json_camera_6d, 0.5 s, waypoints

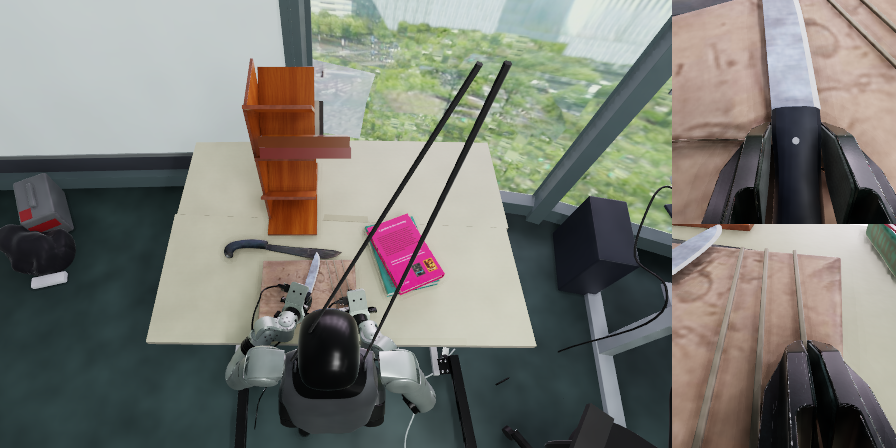R 42 205 1191, -20 -59 78, 98 -18 11, 2. L -92 214 1180, 27 -32 91, 94 31 -17, 27. Camera 1170, 2 -51 -86
{"right": {"position": [0.042, 0.205, 1.191], "rotation": [-0.077, -0.787, -0.612, 0.976, -0.184, 0.114], "gripper": 0.002}, "left": {"position": [-0.092, 0.214, 1.180], "rotation": [0.225, -0.898, -0.379, 0.937, 0.306, -0.170], "gripper": 0.027}}

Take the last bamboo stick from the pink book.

{"right": {"position": [0.040, 0.204, 1.191], "rotation": [-0.067, -0.789, -0.611, 0.976, -0.180, 0.126], "gripper": 0.000}, "left": {"position": [-0.088, 0.219, 1.181], "rotation": [0.224, -0.900, -0.373, 0.933, 0.309, -0.186], "gripper": 0.000}}
